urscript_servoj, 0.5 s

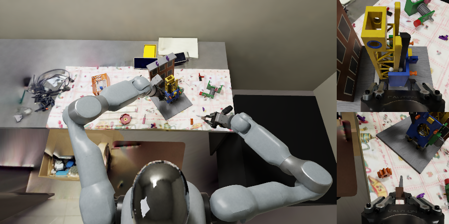R joints 5 14 -55 105 34 -19 -29, 496 -243 62, 45 43 -78, 88 -34 32, 17. L joints -47 -75 106 -71 -105 25 16, 637 -20 85, 27 -43 -86, -85 -52 0, 38. Camera -1 -19 1221, 43 -1 -90, -2 -100 0
servoj([0.0843, 0.2443, -0.9556, 1.8319, 0.5958, -0.3264, -0.5120]) # right
rq_move(212) # right
servoj([-0.8225, -1.3049, 1.8576, -1.2392, -1.8331, 0.4299, 0.2822]) # left
rq_move(159) # left

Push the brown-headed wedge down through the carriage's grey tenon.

servoj([0.1986, 0.3257, -0.9605, 1.8162, 0.2787, -0.2390, -0.6627]) # right
rq_move(255) # right
rq_move(255) # left
